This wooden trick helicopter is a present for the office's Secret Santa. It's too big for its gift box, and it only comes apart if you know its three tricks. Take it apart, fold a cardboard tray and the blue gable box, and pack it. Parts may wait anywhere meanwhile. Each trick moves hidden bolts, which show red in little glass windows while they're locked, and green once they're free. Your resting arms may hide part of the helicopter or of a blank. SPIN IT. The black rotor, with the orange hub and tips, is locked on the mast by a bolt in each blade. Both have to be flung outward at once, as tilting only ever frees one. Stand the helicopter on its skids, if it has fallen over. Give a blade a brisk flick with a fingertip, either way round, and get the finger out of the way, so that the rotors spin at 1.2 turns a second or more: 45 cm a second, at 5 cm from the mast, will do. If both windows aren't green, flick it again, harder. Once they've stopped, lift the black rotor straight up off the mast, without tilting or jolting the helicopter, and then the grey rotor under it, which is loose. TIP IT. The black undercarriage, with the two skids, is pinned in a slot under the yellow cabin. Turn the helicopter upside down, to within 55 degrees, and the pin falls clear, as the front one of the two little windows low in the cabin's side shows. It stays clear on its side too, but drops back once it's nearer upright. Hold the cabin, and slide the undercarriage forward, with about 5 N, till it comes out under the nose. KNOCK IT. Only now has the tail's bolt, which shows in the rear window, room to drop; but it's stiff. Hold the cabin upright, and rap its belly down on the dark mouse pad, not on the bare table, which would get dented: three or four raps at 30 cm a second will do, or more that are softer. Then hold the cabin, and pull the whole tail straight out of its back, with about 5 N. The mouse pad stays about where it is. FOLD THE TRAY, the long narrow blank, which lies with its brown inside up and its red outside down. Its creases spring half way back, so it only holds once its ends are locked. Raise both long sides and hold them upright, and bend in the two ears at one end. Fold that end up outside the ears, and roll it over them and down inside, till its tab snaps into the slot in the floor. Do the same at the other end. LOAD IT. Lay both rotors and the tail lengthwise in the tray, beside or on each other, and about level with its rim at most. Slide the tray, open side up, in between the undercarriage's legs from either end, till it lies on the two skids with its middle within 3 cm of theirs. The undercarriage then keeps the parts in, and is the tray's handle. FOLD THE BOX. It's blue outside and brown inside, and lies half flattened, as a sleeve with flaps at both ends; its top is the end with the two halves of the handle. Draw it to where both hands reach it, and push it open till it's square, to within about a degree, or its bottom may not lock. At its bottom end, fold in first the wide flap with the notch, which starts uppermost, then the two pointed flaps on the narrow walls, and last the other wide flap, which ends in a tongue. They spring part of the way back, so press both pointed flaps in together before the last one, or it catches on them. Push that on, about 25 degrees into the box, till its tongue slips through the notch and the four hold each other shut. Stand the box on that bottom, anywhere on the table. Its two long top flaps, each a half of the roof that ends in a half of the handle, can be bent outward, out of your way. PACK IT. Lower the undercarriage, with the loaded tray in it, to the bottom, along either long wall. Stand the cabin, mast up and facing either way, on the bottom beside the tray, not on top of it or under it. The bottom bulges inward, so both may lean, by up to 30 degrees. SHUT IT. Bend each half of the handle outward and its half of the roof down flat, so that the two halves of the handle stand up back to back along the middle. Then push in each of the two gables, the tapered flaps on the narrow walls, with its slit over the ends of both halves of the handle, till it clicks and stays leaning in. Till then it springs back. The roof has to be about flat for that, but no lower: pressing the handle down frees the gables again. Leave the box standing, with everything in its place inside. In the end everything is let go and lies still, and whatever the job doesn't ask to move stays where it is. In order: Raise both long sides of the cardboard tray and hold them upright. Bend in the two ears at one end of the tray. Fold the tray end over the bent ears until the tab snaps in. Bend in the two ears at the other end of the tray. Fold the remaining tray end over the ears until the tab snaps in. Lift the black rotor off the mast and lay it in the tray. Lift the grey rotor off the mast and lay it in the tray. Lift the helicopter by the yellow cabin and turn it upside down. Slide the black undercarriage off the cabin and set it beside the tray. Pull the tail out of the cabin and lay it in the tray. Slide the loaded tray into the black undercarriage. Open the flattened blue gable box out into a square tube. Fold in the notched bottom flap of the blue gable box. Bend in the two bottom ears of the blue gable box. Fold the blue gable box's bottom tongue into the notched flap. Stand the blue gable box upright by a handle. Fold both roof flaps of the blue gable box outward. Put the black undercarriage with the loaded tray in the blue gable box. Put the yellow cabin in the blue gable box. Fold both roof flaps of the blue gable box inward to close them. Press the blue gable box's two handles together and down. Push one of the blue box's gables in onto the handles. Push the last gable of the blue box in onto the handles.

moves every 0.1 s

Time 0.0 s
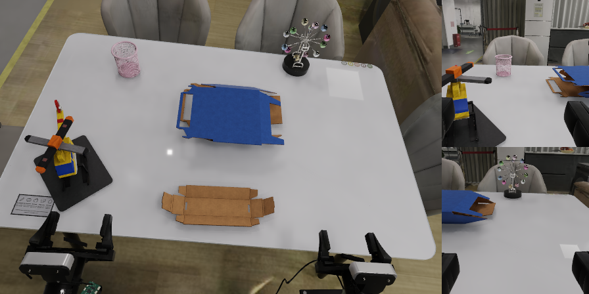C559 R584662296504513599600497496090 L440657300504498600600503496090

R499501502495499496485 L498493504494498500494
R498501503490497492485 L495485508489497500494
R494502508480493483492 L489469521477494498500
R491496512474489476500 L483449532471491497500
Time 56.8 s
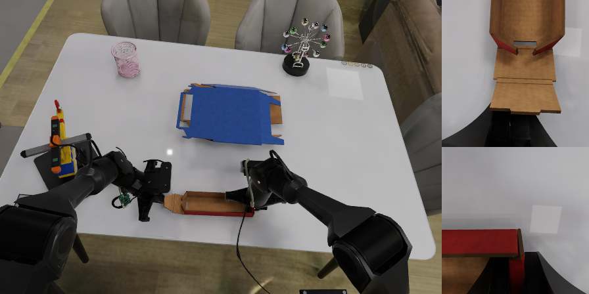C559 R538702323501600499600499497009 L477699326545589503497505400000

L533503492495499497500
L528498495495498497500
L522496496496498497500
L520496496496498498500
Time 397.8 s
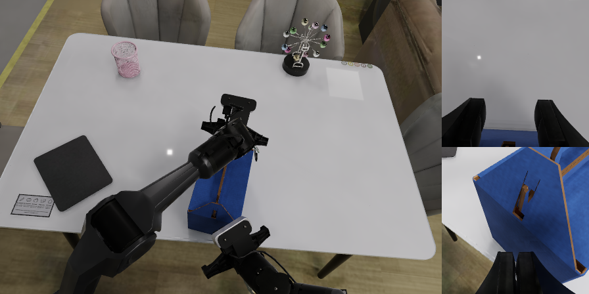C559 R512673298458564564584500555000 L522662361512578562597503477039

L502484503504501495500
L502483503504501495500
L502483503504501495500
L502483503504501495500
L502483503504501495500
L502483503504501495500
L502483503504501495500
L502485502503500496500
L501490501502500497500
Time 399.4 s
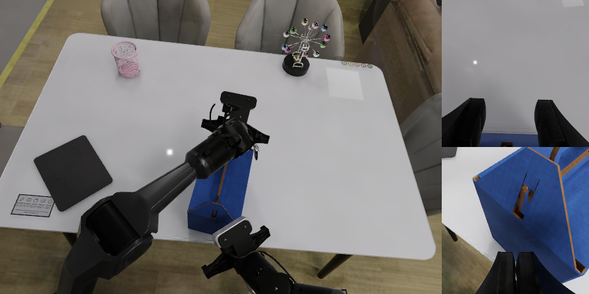C559 R512673298458564564584500554000 L523659361515576564597501476039

L498499487
L498500487
L500501486
L500503485
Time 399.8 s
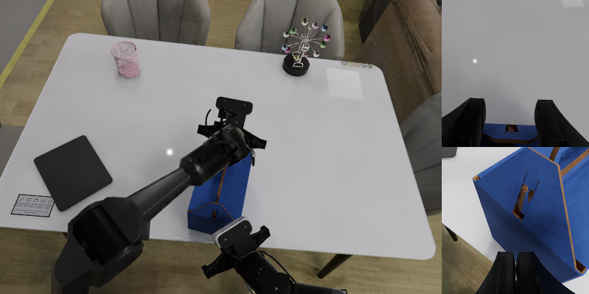C559 R512673298458564564584500554000 L521659357516575564597500477039

L500504485
L500504485
L501503490
L502502495
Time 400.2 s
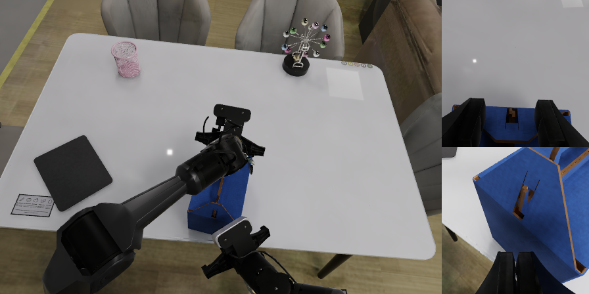C559 R512673298458564564584500554000 L520660353516575564597499477039

L504497509
L507492520
L506483520
L502480515
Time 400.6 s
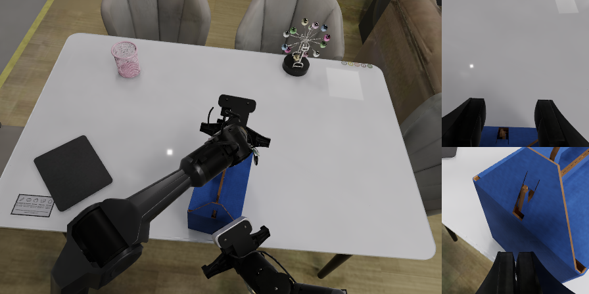C559 R512673298458564564584500554000 L523655358518573566597498476039

L497477501498500502500
L495474491
L491481477500503501500
L486485468502504500500
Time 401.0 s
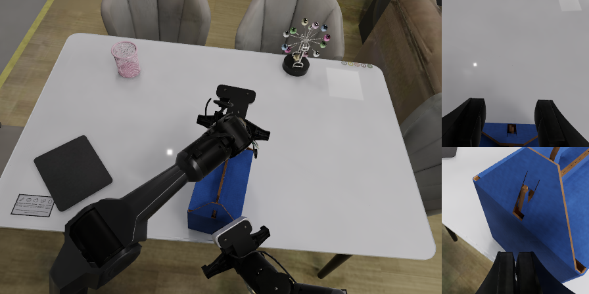C559 R512673298458564564584500554000 L520648357516574565597500476039

L488490465503505499500
L493493469504505499500
L497497479503504499500
L499499486502503499500
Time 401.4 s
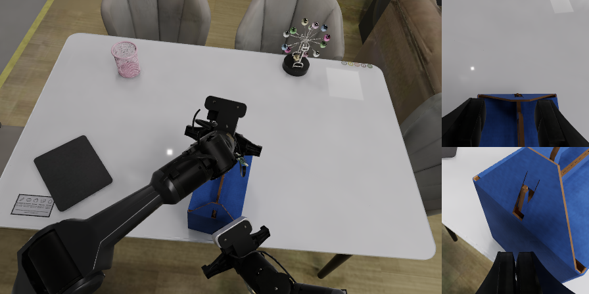C559 R512673298458564564584500554000 L515644345521572566596499471039

L501502493
L503504497
L504505500
L505505501
